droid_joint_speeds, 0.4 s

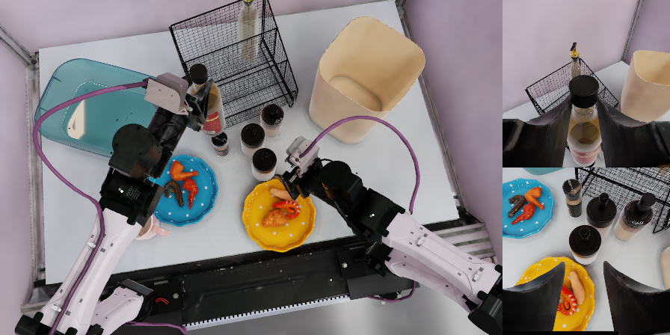R joints 40 55 34 -5 0 0, 242 -96 173, 69 59 -43, 65 -76 0, 49. L joints -33 78 72 8 2 0, 376 55 403, 81 -58 6, -58 -82 0, 31. Camera 25 17 1046, 26 -4 -97, -17 -99 -1

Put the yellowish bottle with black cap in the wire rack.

[0.00, 0.00, 0.00, 0.00, 0.00, 0.00, 0.44, 0.04, 0.78, 0.97, -0.21, -0.41, 0.02, 1.00]
